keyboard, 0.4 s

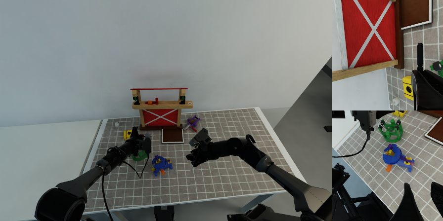R 105 671 342, -59 76 27, 64 23 74, 26. L -131 749 484, 25 62 75, 0 77 -64, 7. Camera 889, 0 75 67, 100 0 0

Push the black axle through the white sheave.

R> x1 L> d78 r23 s39 i12 e22 j5 x7
